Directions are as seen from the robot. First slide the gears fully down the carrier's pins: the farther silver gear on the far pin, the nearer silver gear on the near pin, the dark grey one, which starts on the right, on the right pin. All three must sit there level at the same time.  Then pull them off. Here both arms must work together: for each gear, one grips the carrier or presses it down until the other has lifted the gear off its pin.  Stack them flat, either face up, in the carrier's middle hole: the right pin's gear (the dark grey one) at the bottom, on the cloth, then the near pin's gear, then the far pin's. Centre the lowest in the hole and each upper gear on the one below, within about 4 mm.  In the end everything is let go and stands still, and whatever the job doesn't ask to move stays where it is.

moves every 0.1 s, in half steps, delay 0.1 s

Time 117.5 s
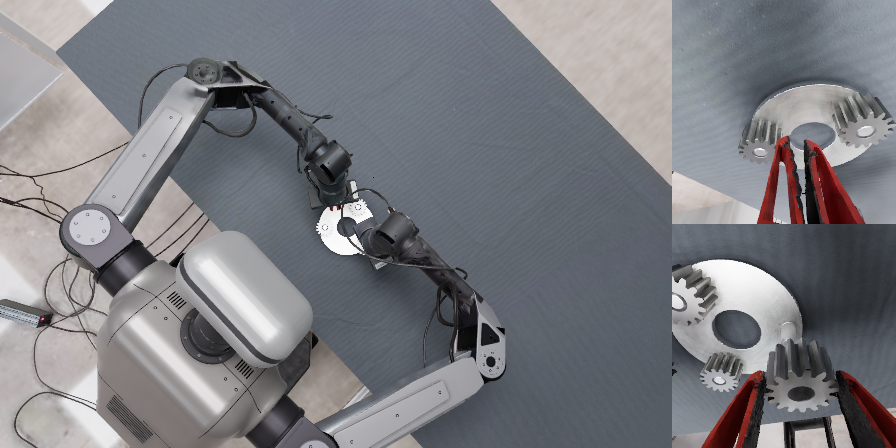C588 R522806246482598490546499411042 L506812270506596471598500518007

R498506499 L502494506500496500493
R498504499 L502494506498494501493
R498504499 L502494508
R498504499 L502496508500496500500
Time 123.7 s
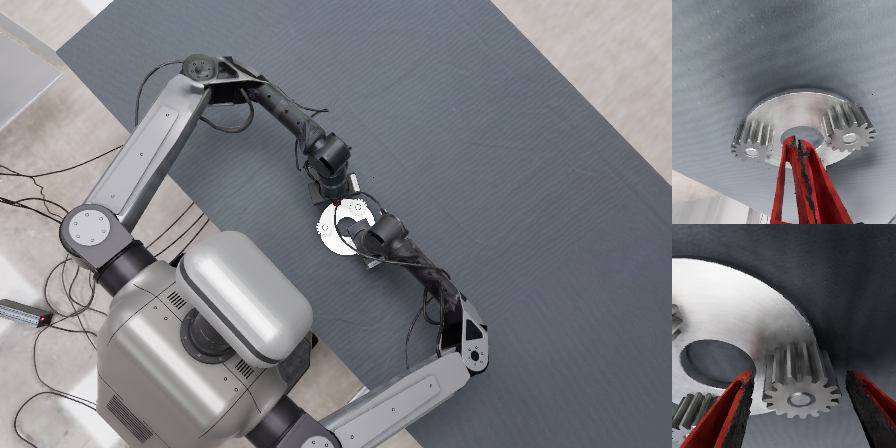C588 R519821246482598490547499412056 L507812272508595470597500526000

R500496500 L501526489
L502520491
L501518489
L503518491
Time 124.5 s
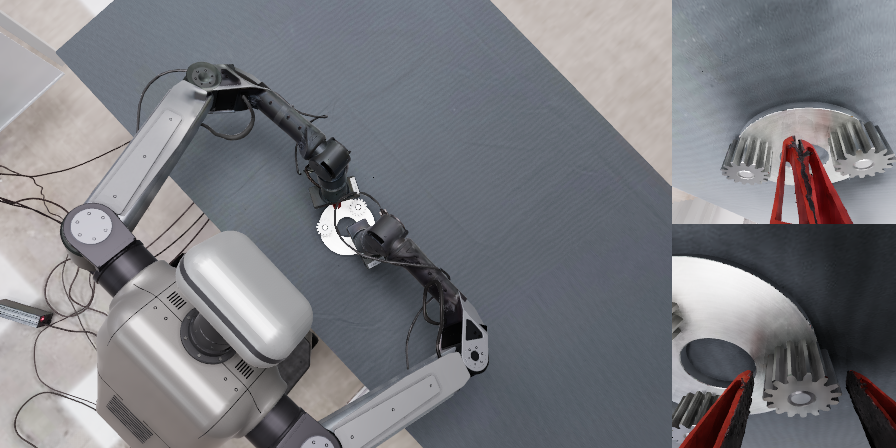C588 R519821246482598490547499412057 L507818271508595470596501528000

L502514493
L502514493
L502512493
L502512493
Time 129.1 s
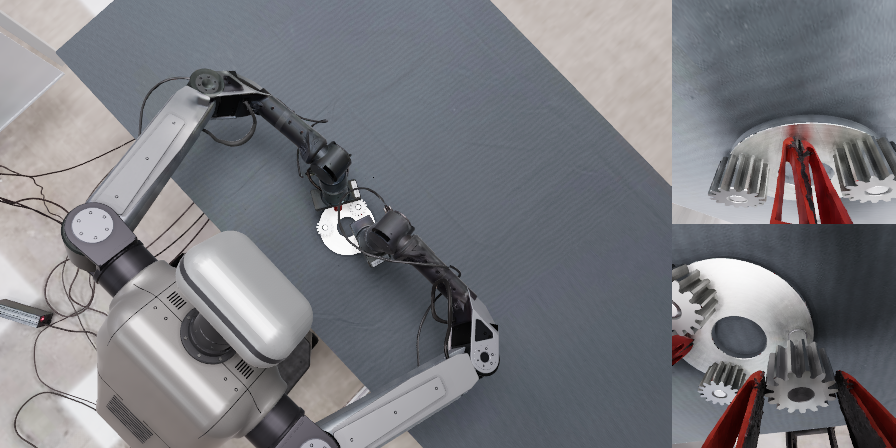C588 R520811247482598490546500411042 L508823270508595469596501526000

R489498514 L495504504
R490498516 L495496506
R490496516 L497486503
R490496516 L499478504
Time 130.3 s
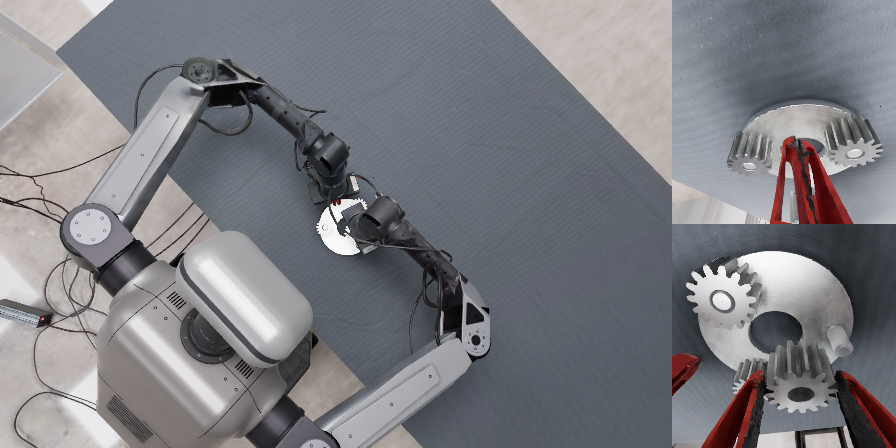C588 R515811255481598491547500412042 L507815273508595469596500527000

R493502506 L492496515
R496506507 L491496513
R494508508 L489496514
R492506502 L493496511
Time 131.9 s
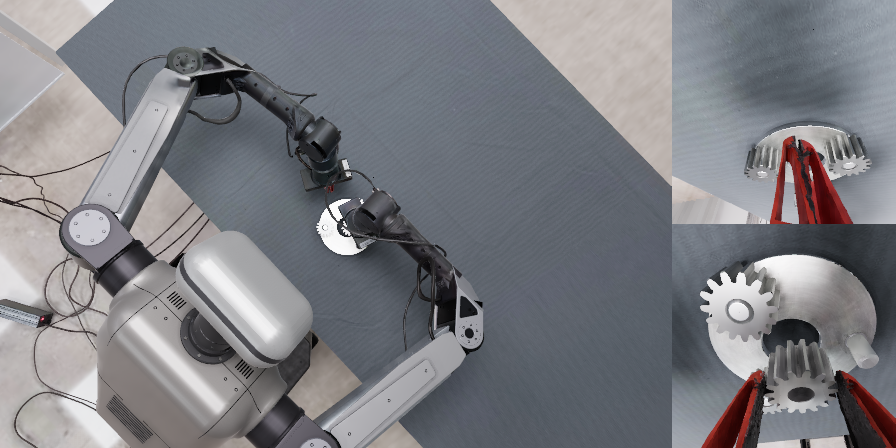C588 R514814257482598491546500411042 L502813281508595470596500527000

R496504499 L497498503
R496504501
R496506501
R496506499
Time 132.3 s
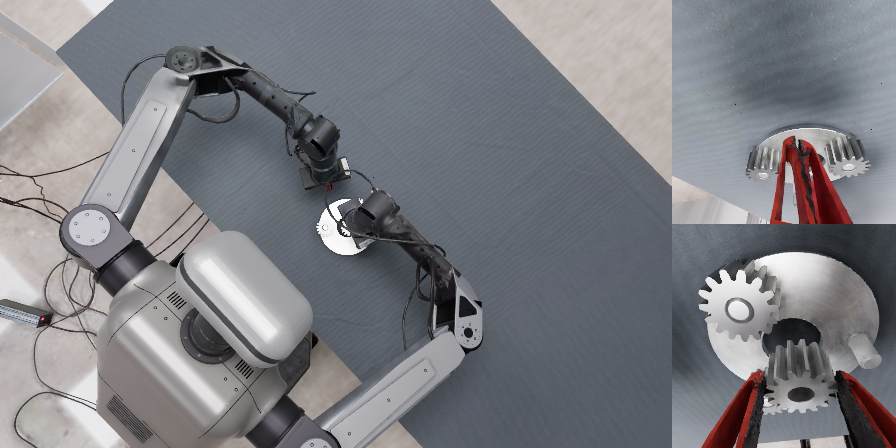C588 R514814258482598490546500411042 L502813281508595470596500527000

R496506499
R496506501
R496508501
R496508501
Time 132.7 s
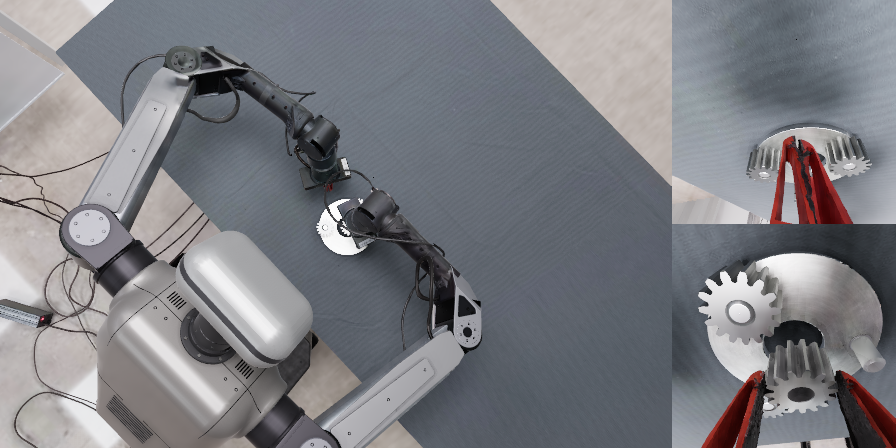C588 R513815258482598490546500411042 L502812281508595470596500527000

R498504501
hold
hold
hold
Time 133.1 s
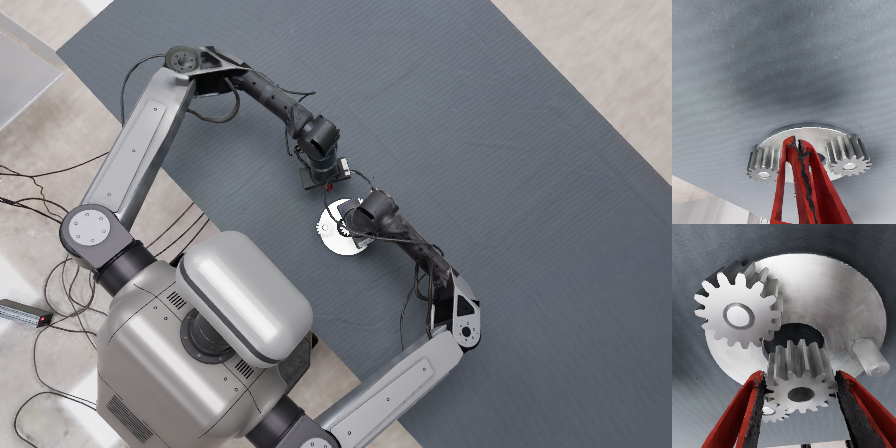C588 R513816258482598490547500411042 L502812281508595470596500527000

hold
R496510499
R494520500
R494524500
R495526497
R496522499
R498520501
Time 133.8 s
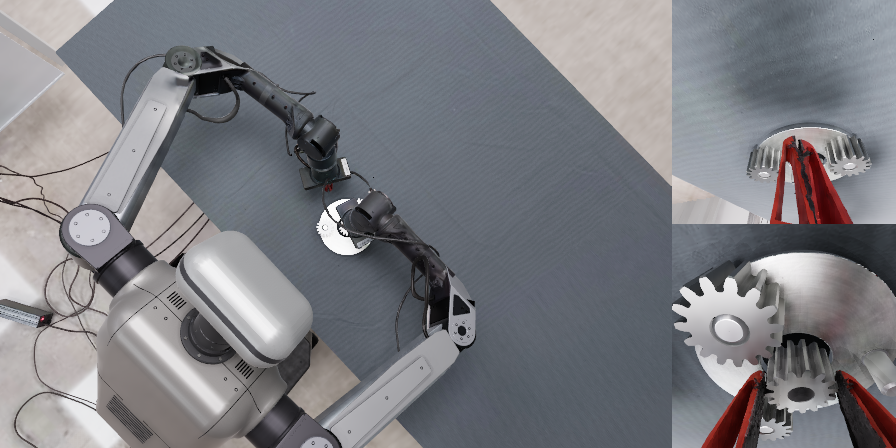C588 R513820258482598490547499412042 L502812281508595470596500527000

R498510501
R498504499
R498502501500500500514
R500500500500500500505
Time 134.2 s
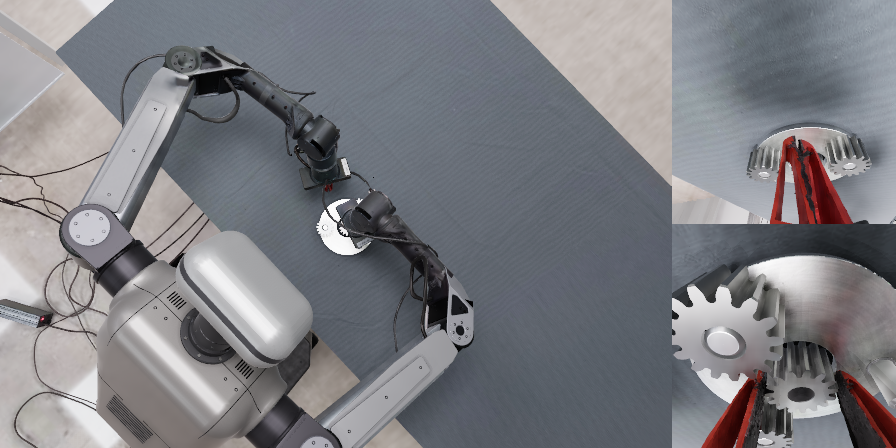C588 R513822258482598490547499412043 L502812281508595470596500527000

R500500500500500500506
hold
hold
hold
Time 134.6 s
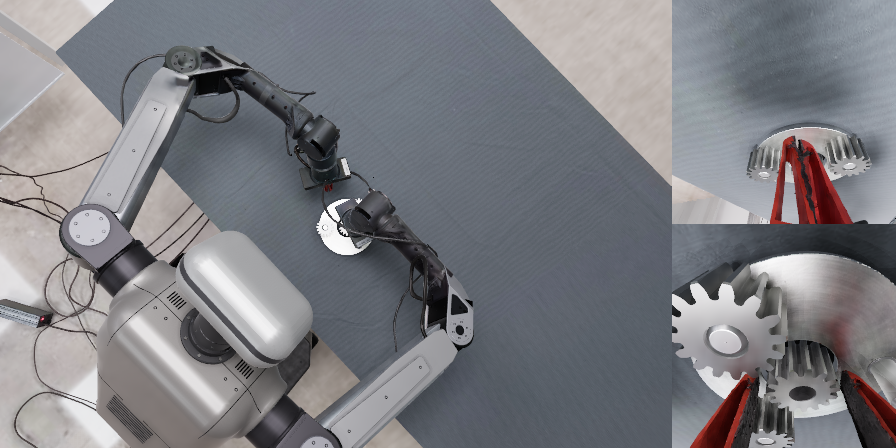C588 R512822258482598490547500412050 L502812281508595470596500527000

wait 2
R504490501
R506480498
R506474498
R504472501
R504472501
R502472499
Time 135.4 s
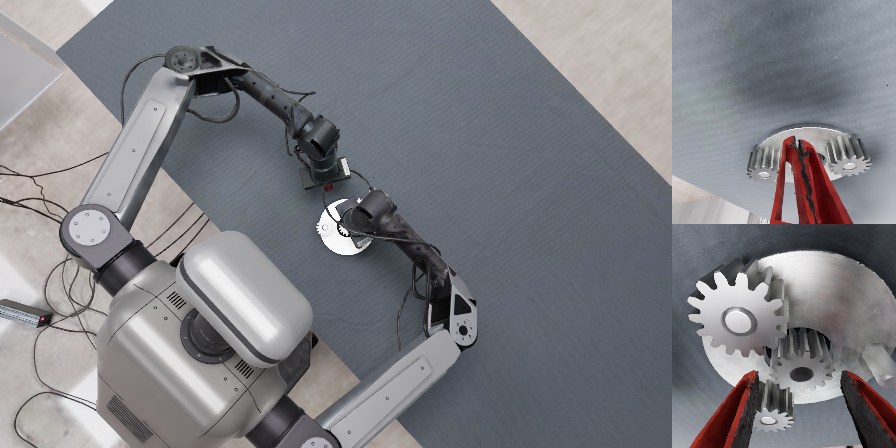C588 R512818258481598490547500412050 L502812281508595470596500527000

R506474498
R510476497500504500500
R514484498499516504493 L500490500
R516492497498526507493 L499480498
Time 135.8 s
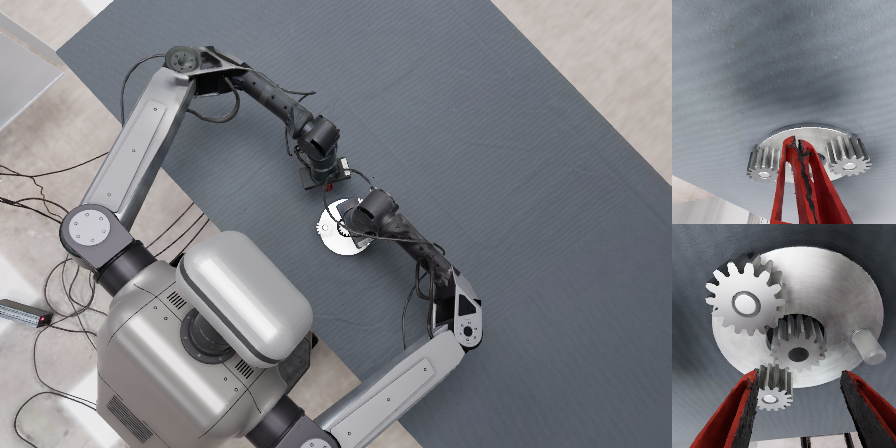C588 R513813258480598491545500411049 L502812281508595470596500527000

R524498495498534509487 L501480496502508499514
R525500494499536511491 L500484492502514499507
R529502493499538511487 L499490484500522500507
R529502493497538511491 L499494477500530500500
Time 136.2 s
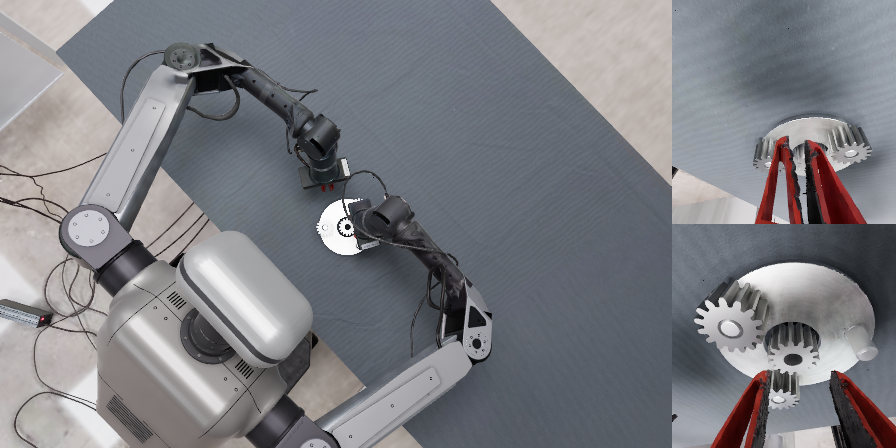C588 R516813258472596496523502403034 L501809281506595470598500520008

R526502490498536513486 L502496472501532502509
R527502492498536513490 L502496470501530502507
R529504491497538511487 L502498470500530500510
R524506491497538511491 L502498470500530500507
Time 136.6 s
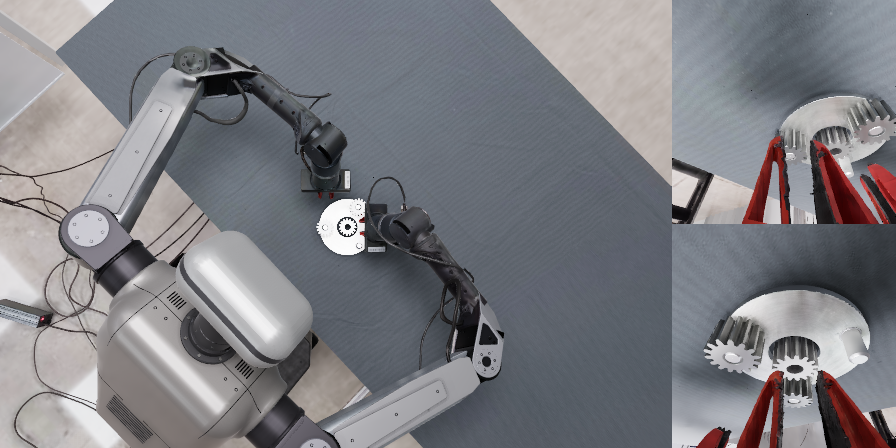C588 R521812258464593504497503400017 L500808276499595469600500498018

R519510488497536511491 L502498472500530500510
R516510489497536511495 L502498470500530500508
R512514490498524509492 L502498470501530502511
R510516491500514506500 L502498470501530502507
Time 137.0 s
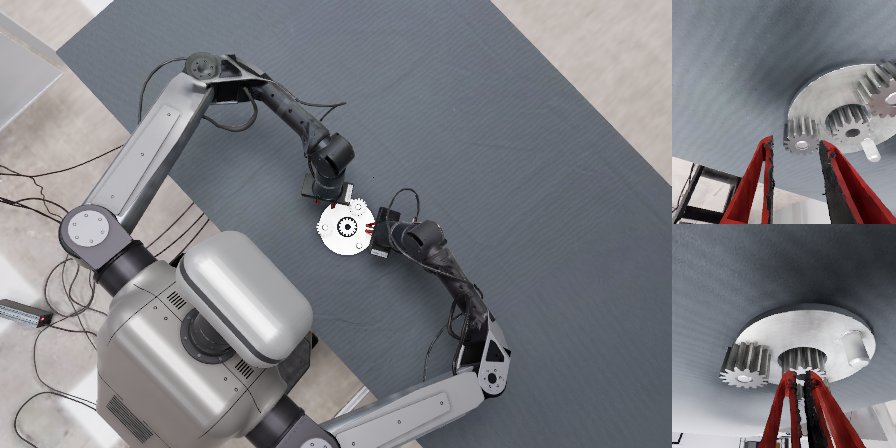C588 R524814257458590513472501404002 L500808271493595470597500476031

R505520494499508502500 L502498470500530500510
R503524495 L502498470500528500507
R499518498 L501500481500518500500
R498516499 L501500481500516500508
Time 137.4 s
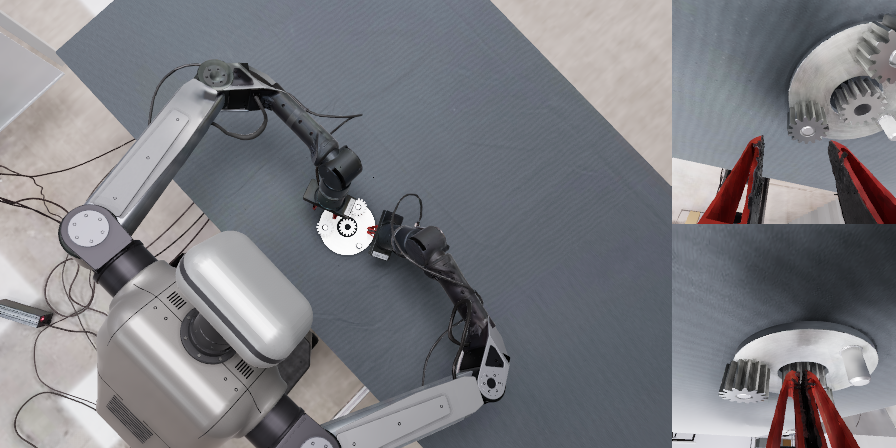C588 R525817256458589515468500405000 L500807266487595472591500458042

R496518499 L499500482501520502508
R494520500 L500500479501520502500
R494516500 L502502479500518500508
R494514500 L501502481500518500507
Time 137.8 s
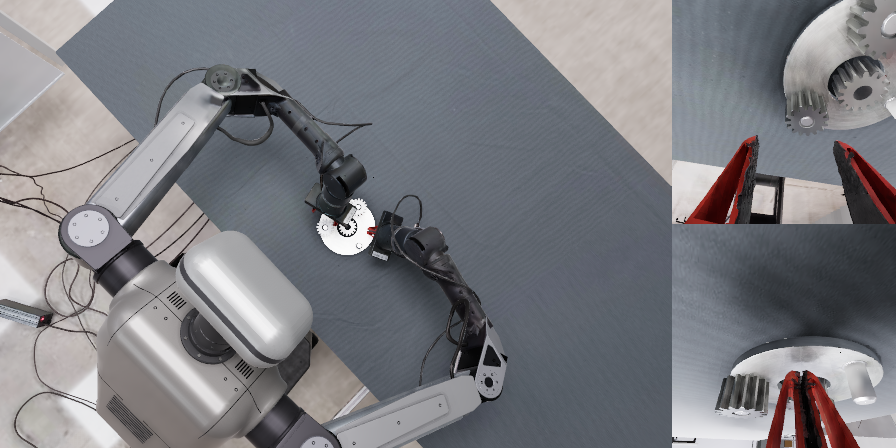C588 R525820256458590515467500406000 L500807264484595474584500446051

R496514499 L500504485500516500500
R494512500 L500504485501514502500
R496508499 L501504489501508502500
R496508499 L501506489500506500500
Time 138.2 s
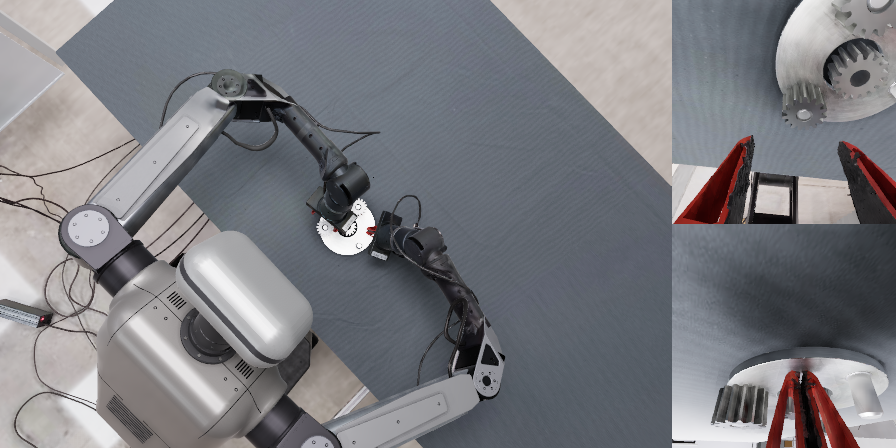C588 R525822256458590515467500406000 L500807262481595476578500438055

R498510499 L500508492
R496510499 L500508492501504502500
R496510499 L502508491
R496512499 L502508491500504500500
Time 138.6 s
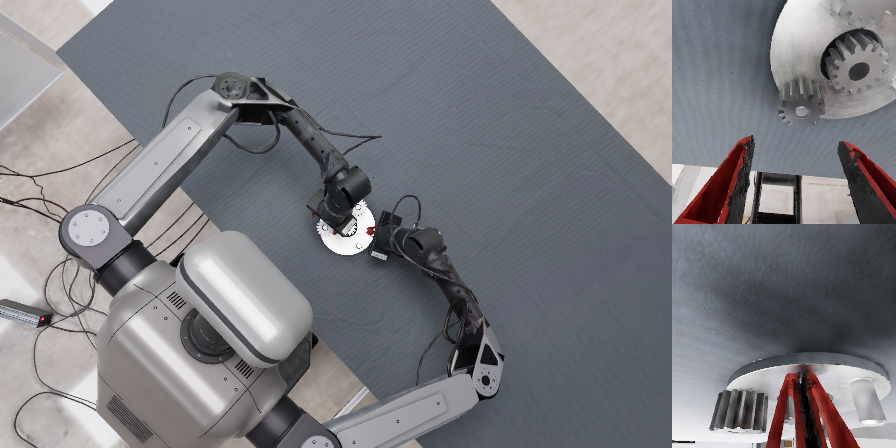C588 R525823257458589515467500406000 L499807260480595476577500436055

R496512499 L500506494
R495512497 L501508498
R495512497 L501508498
R497512497 L501510498
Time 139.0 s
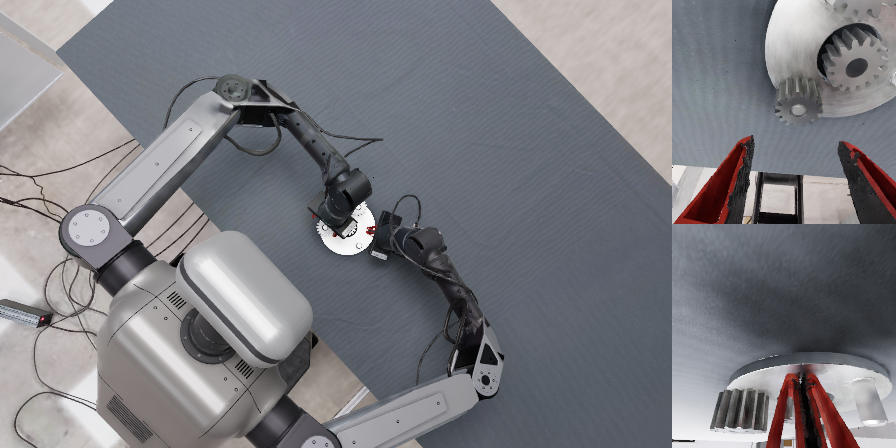C588 R525823257458589515467500406000 L499808259479595476576500434055

R497512497 L503508497
R497512497 L503508497
R497512497 L503510497
R497512497 L501510498
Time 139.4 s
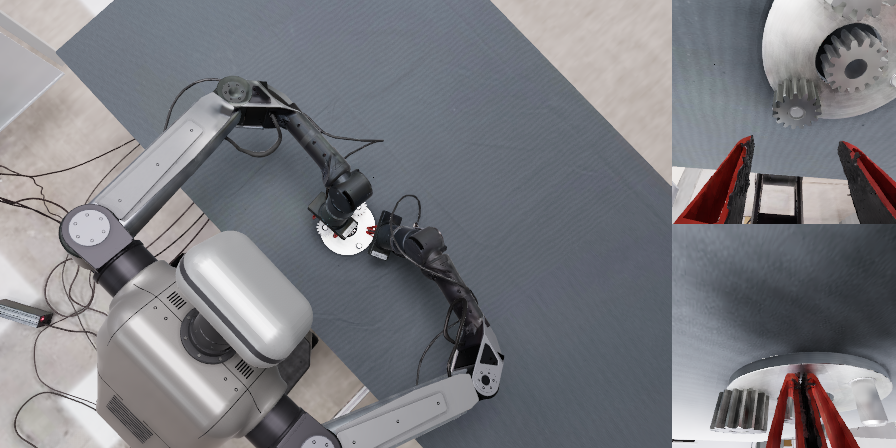C588 R525823257458589515467500405000 L500809259479595476576500434055

R497512497 L501510498
R497512497 L502508499
R497512497 L504508499
R497512497 L502508499
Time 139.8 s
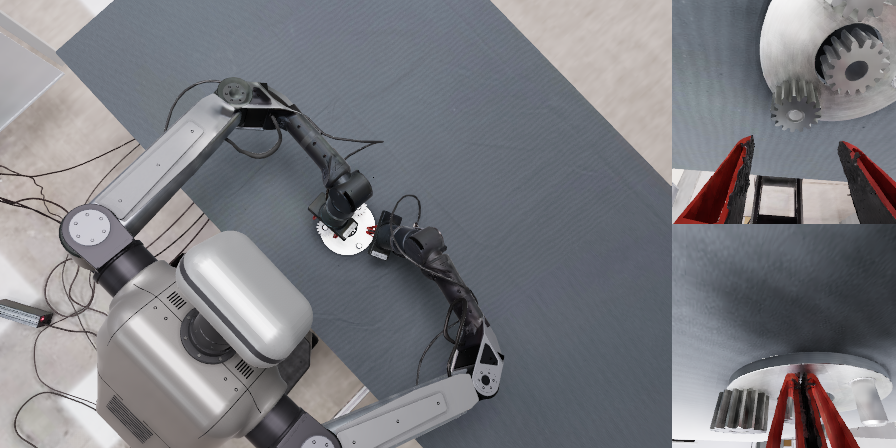C588 R525823257458589515467500405000 L500810259479595476576500434055

R497512497 L501506498
R497512497 L501504498
R497512497
R495512497
R497512497 L501504502
R497512497
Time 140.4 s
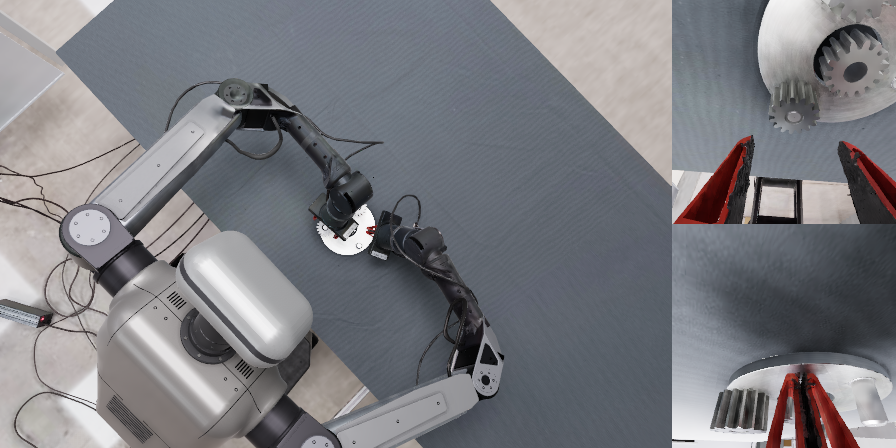C588 R525823257458589515467500405000 L500810258479595476575500434055

R497512497
R495512497
R497512497
R497512497
R497518497 L499508498
R497522497 L499516498
R496522495 L497522497
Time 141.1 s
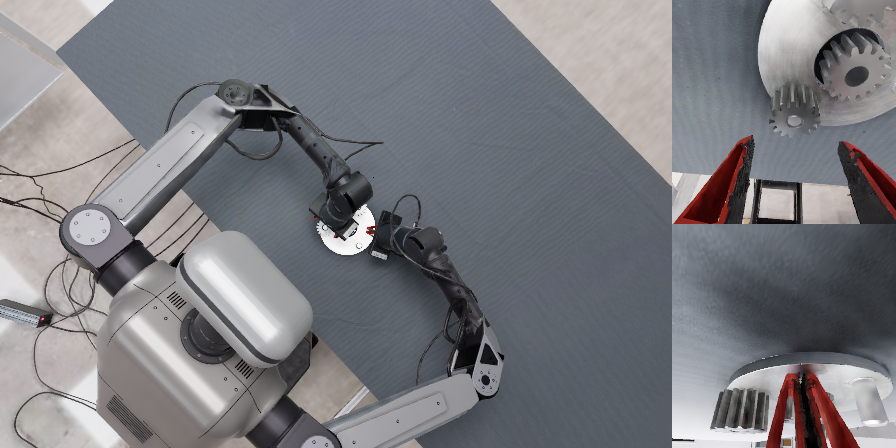C588 R525823257457589515468500405000 L500811259480595477576500434055

R496522495 L497522497
R496522495 L497522497
R496522495 L497522497
R496522495 L497522497
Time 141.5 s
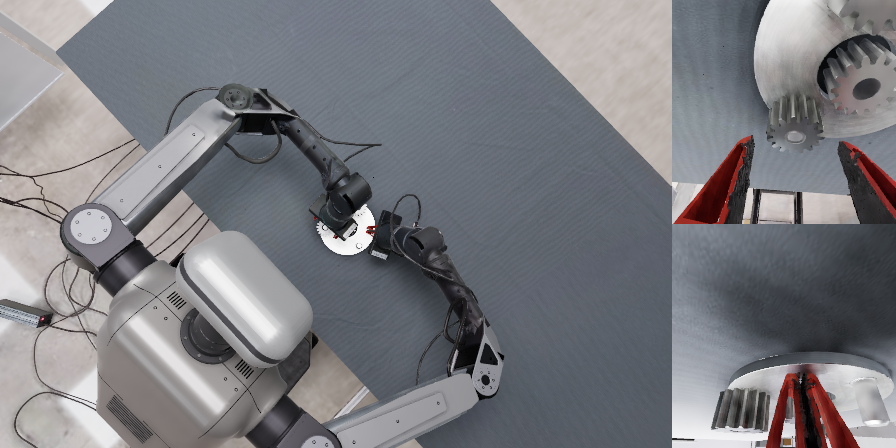C588 R525823257457589515468500405000 L500815258480595477576500434055

R496522495 L497522497
R496522495 L499520498498502501494
R496522495 L499518498498502501494
R496522495 L499510498500500500476
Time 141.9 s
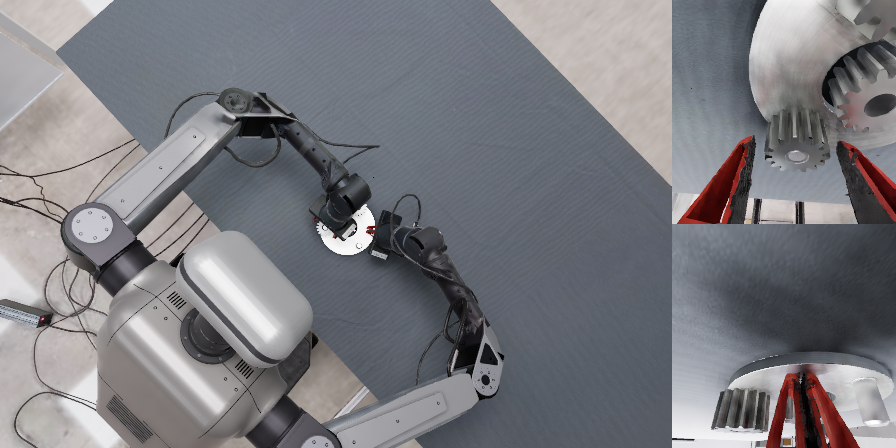C588 R525823257457589515468500405000 L500819258479595477575500434052

R496522495 L499504496500500500479
R496522495 L499500498500500500488
R496522495 L499500498500500500488
R496522495 L499500498500500500488
R496522495
R496522495
R496522495 L500492500
R496522495 L501482504
R496522495 L502474506
R496522495 L504468505
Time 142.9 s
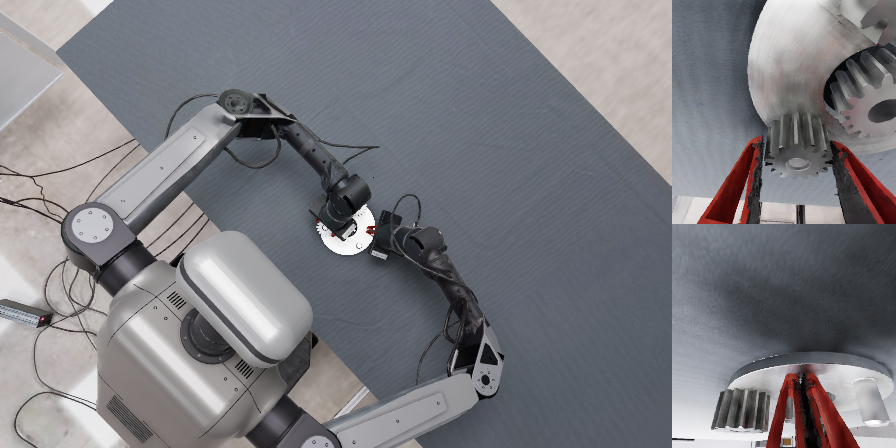C588 R525823257457589515468500405000 L500820258479595477575500434042

R496522495 L502466506
R496522495 L502466506
R496522495 L506468505500498500490
R496522495 L508468506
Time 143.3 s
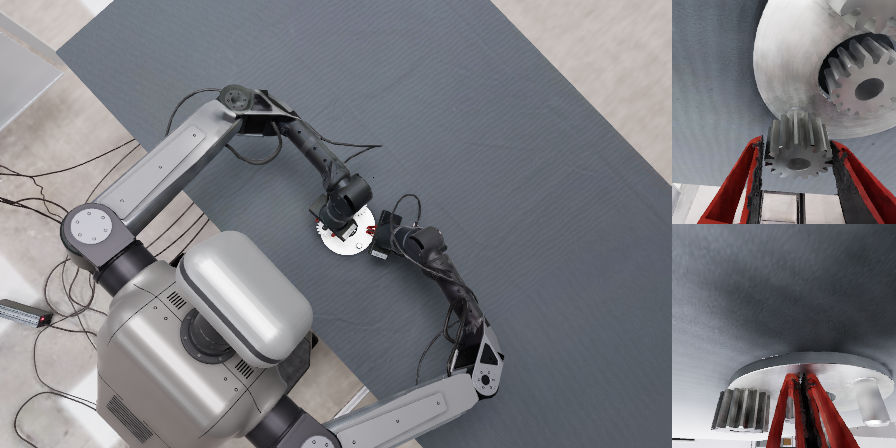C588 R525823257457589515468500405000 L500815258479595477575501434042

R496522493 L514474506499488498490
R498522494 L521478506500478500490
R500512494 L523482506500476500490
R504504493 L525484507500476500490
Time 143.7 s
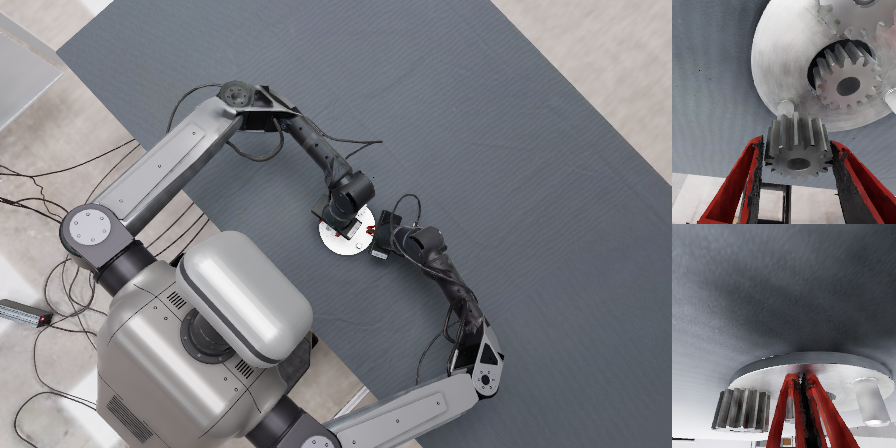C588 R525823257457589515468501405000 L503812258482595475581500441042

R506494492 L526484509500476500490
R508486493 L525484507500476500490
R513478494 L525486507500476500490
R514474498 L525488507500474500490
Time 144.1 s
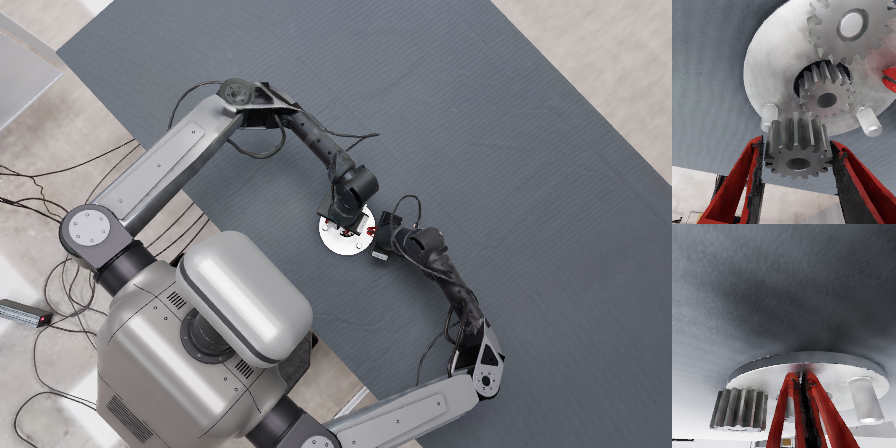C588 R526822256457589515468500405000 L507810259486595472590500456042

R508482500 L516488506500484500490
R508486498 L514492504500488500490
R507484496 L514496504500486500490
R511482495 L513496502499488498490
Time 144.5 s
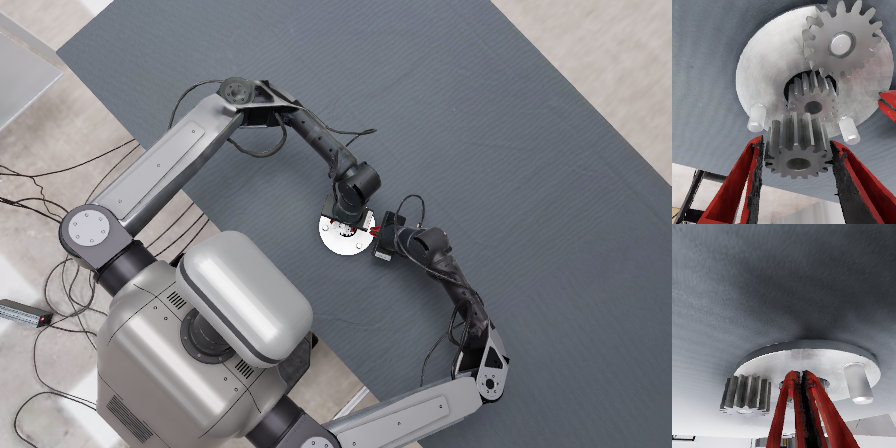C588 R527819256457589515468500405000 L510810259489595471595501467042

R511484495 L511502501499494498490
R511488495 L509506502
R511488495 L509508502
R509490495 L508504498
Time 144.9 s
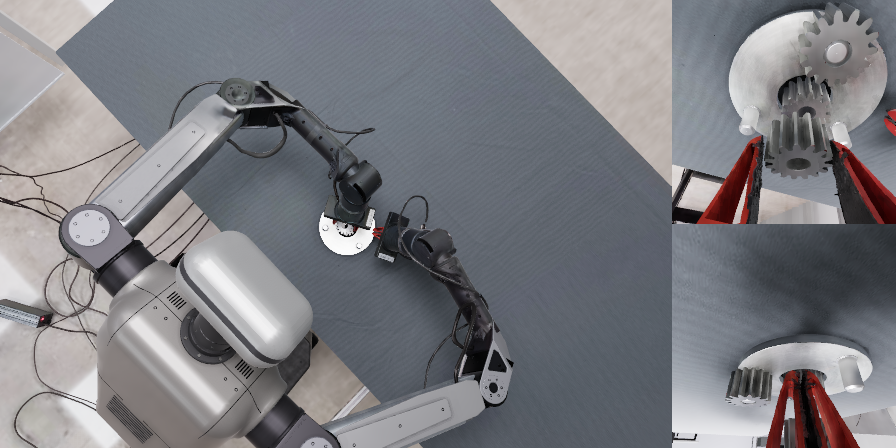C588 R529816256457589515467500406000 L511811259490595470596501472042

R511490495 L505504496
R508492493 L505504496
R508494493 L504504499
R508494493 L504504499
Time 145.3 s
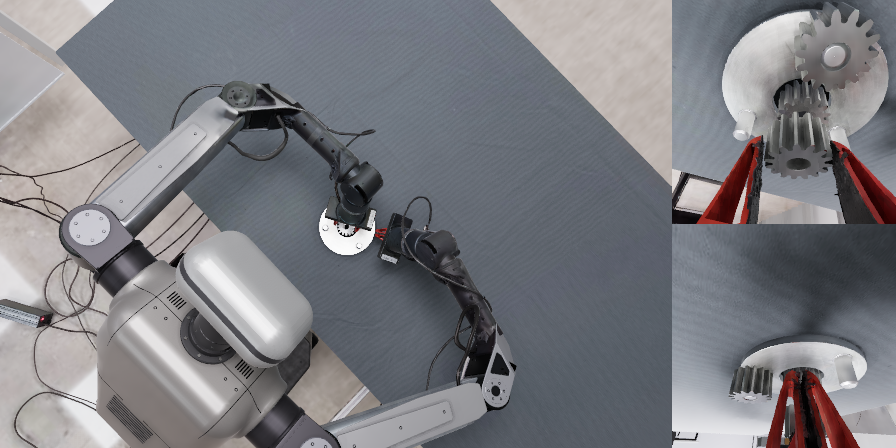C588 R530815255457589515467500406000 L512813259490595470596501472042

R507494496 L504504499
R507494496 L504502499
R505494496 L504500499
R505494496 L504498499
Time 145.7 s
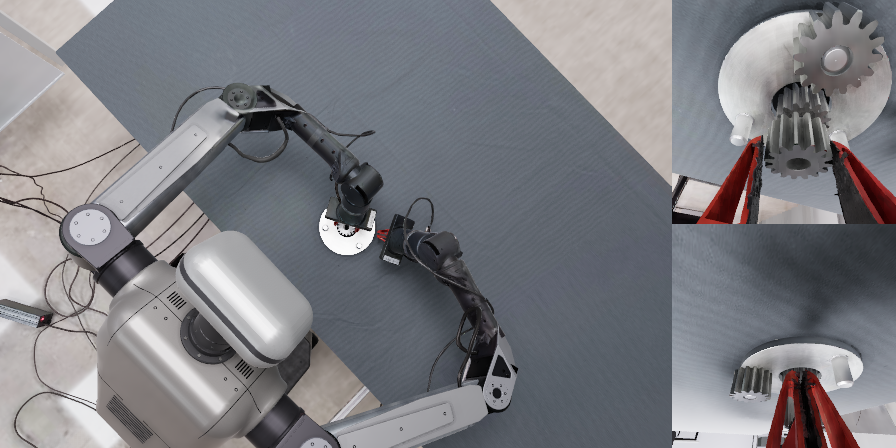C588 R531815254457589515467500406000 L512814259490595470596501472042

R505494496 L504496499
R505496494 L504496499
R505496494 L502496501
R505496494 L502496501
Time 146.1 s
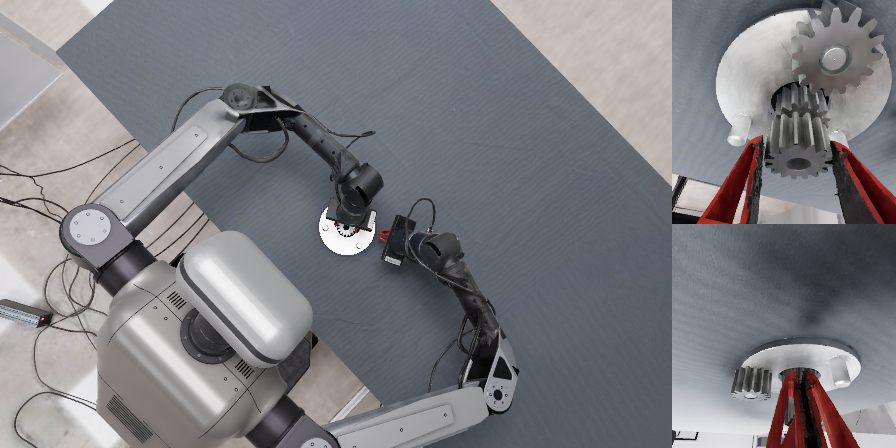C588 R532814254457589515467500406000 L512814258490595470596501472042

R505494496 L503496503
R505494496 L503496503
R507496496
R507496494
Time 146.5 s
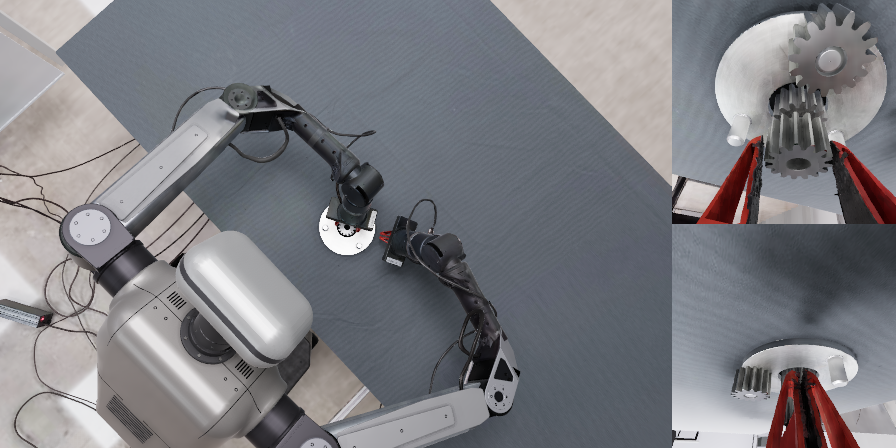C588 R533814253457589515467500406000 L513814259491595470596500472042

R507496496
R503496497
R501496498
R501496498
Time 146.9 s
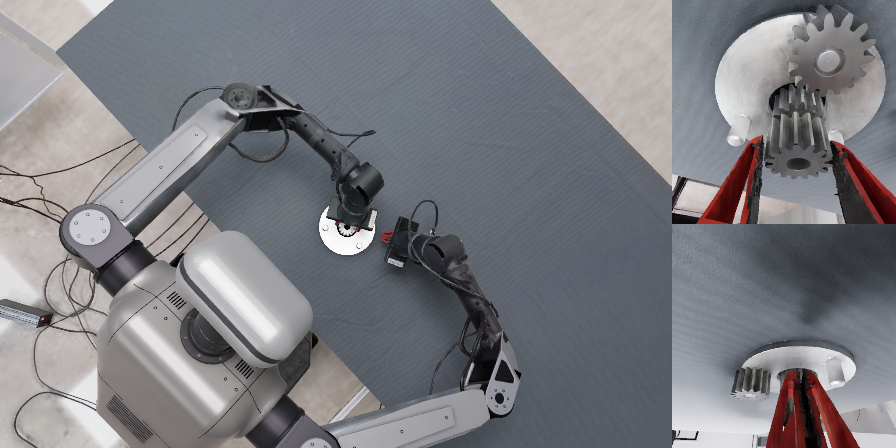C588 R533814253457589515467500406000 L513814259491595470596500472042

R501496498
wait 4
L500504500
L502510499
L501512498
L498512494
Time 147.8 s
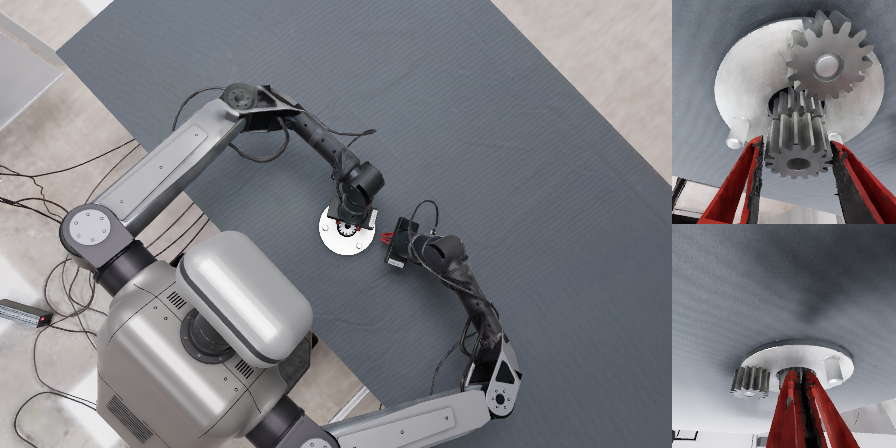C588 R534813252457589515467500406000 L513814259491595470596500472042

L496510493
L496510495
L496506495
L498504494
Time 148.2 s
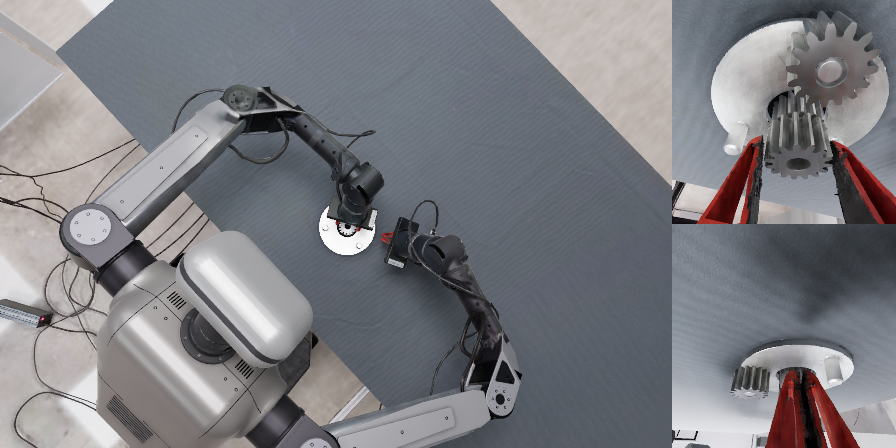C588 R534813252457589515467500405000 L513816259491595470596500472042

L498502494501500502514
L498500494501500502506
L497502497500500500511
L498502499500500500506
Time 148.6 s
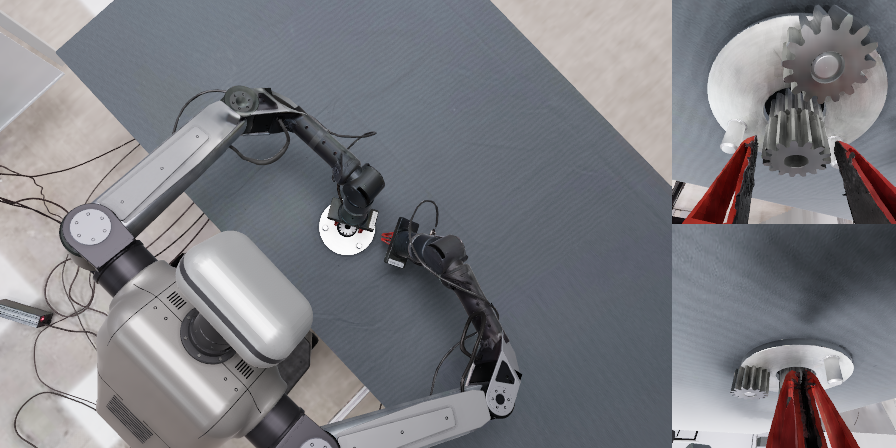C588 R534813252457589515467500405000 L513816258491595470596500472051

L496502501501500502505
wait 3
L499490504
L498480507
L500474506
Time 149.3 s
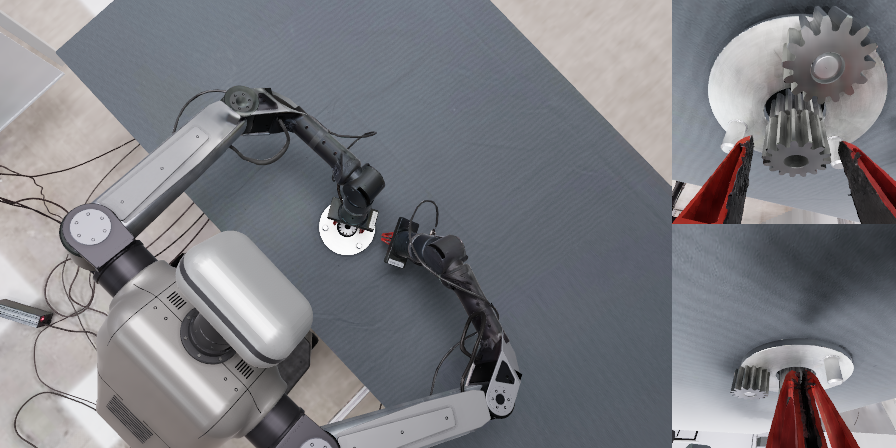C588 R534813252457589515467500405000 L514815259491595470596500471056

L501472504
L501472504
L502470506
L503476510502492499500
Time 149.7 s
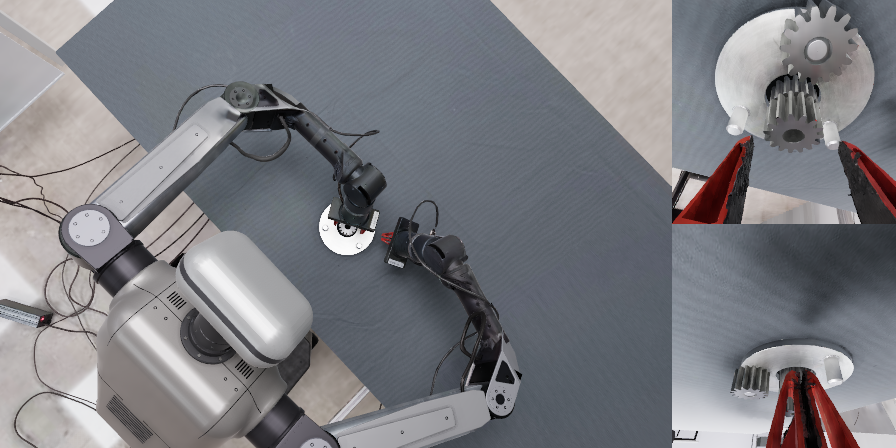C588 R534813252457589515467500405000 L514810258491595470596500471056

L506482515504486499500
R497500503506494498500 L508488521504480499500
R493502504513490496500 L512492526506474498500
R487502504521486494500 L512494528506472498500
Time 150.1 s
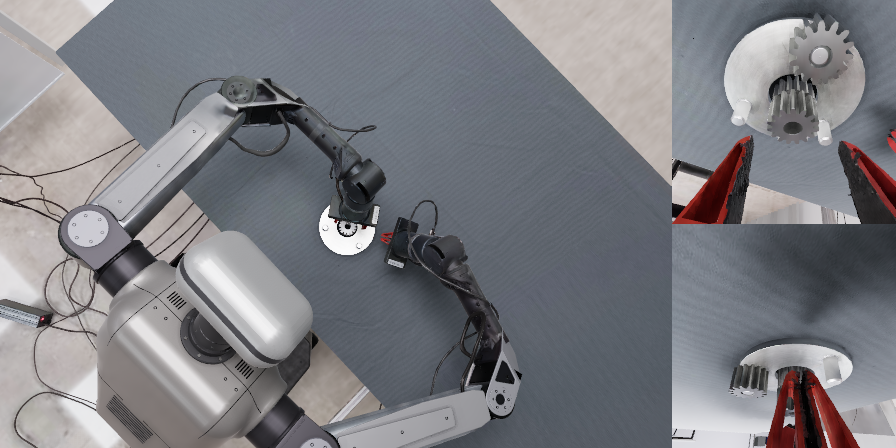C588 R533813253458589516470503405000 L514807261493596471598502482056

R484504503524482491500 L514494527506472498500
R481506499524480491500 L514494527506472498500
R479506500527478492500 L514494527506474498500
R479506500527480492500 L512496528506472498500
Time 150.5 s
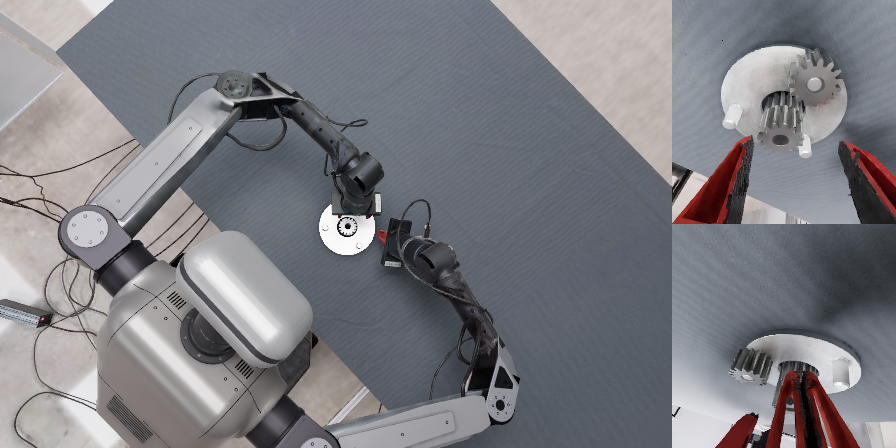C588 R531812255461588527484522404000 L517807265499597474600502503056

R481508499525480493500 L514496527508470498500
R483510499525480493500 L512502519506478498500
R487512500523484493500 L512506513504486499500
R487514498513490496500 L510514505502494499500
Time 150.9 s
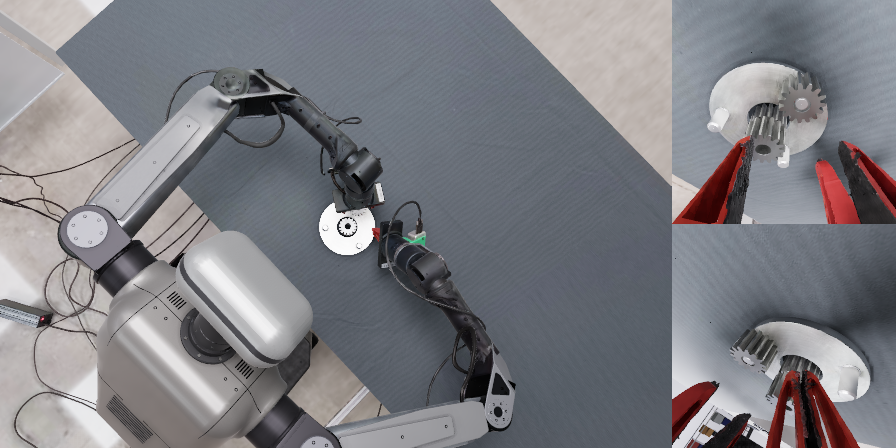C588 R528813256462585538500541409000 L519807269503598479598501520056

R489516497506496498500 L508518498
R490512501 L505518494
R488514502 L503510495
R490516503 L503504495
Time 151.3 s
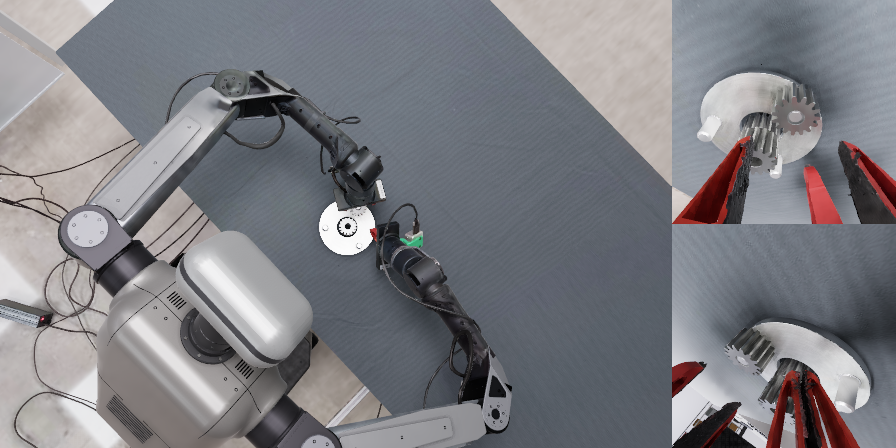C588 R527815256463584540503545411000 L520809271504598480597501524056

R489518503
R492514502
R492512502
R494514502
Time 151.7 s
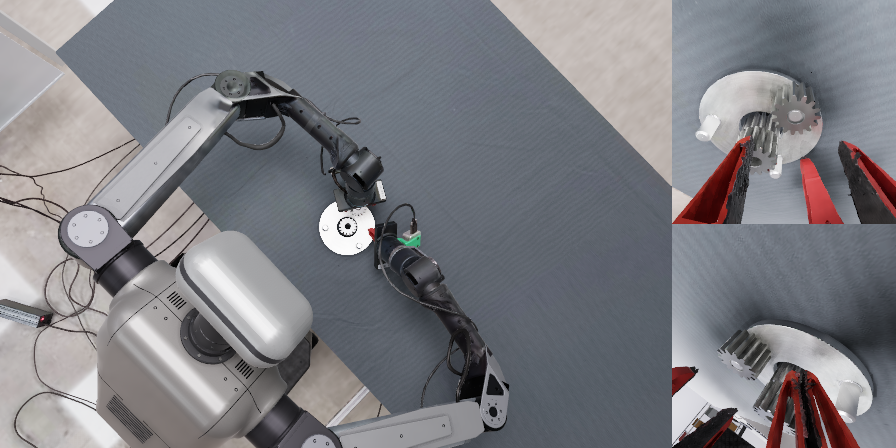C588 R526817256463583540503545411000 L520809270504598480597501524056

R492516502
R492514502
R492512502
R494510502
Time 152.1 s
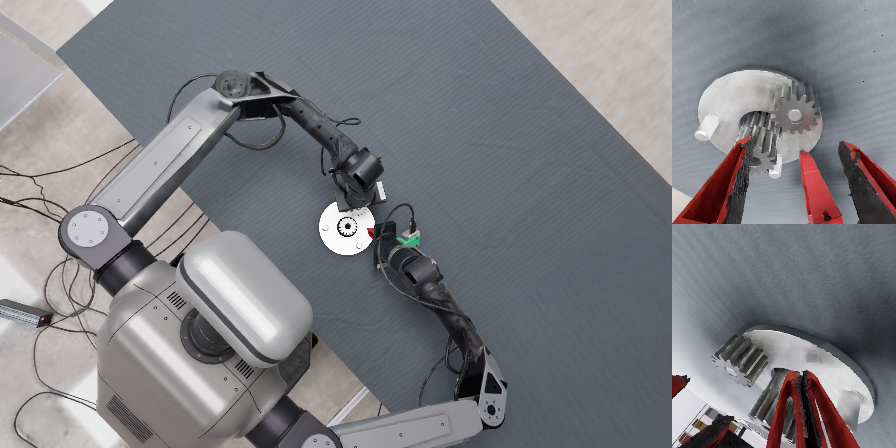C588 R525819256463583540503545411000 L520809270504598480597501523056

R494512502
R496512501
R494510502
R496510501
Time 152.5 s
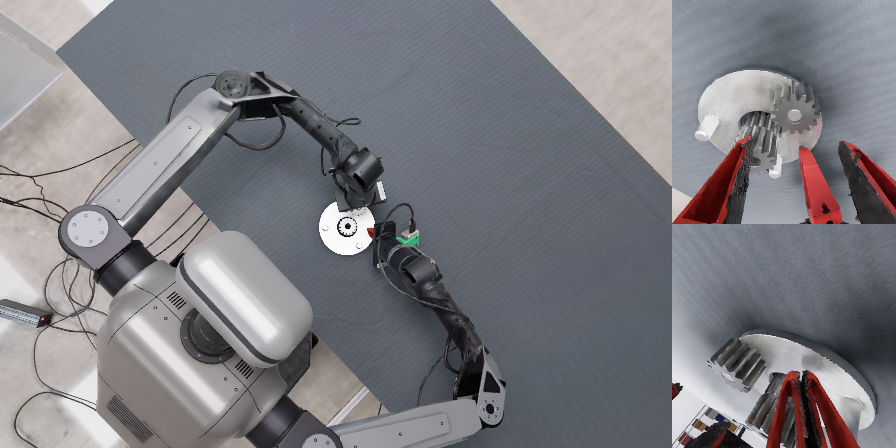C588 R525820256463583540503545411000 L520809270504598480597501523056

R494510502
R494510500
R494508500
R496508499
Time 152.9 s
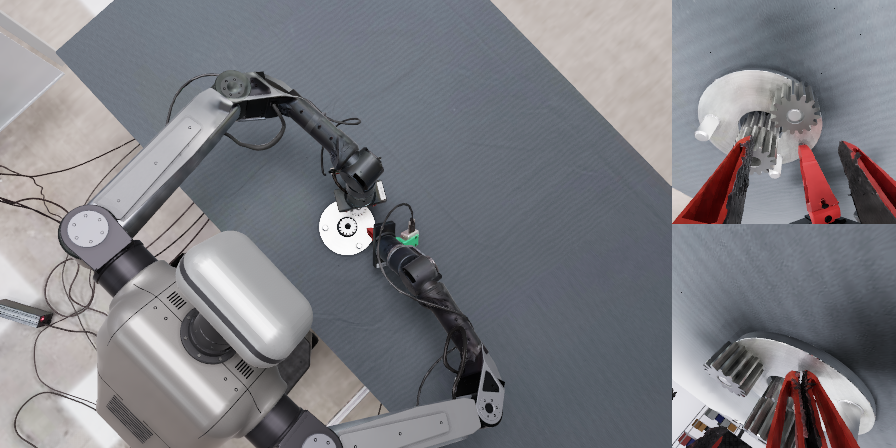C588 R525821256463583540504545411000 L520809270504598480597501523056

R496510501
R496510501
R494510502
R494510500
